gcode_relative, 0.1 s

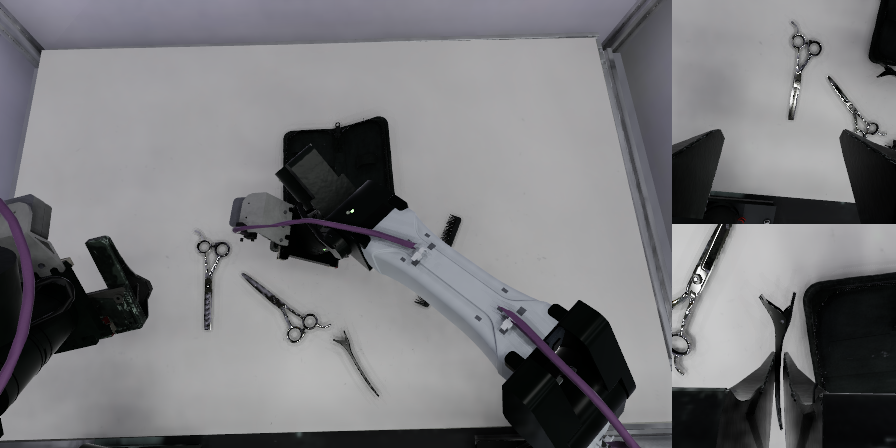R 320 45 62, 2 51 -86, 99 -12 -4, 5. L 234 268 235, 65 1 -76, 18 -97 14, 87. Camera 152 0 761, 29 0 -96, -2 -100 0

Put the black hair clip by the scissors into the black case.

T1 G91 G1 X4.5 Y-1.3 Z0.6 A0.0 B0.1 C-4.0 S0.0
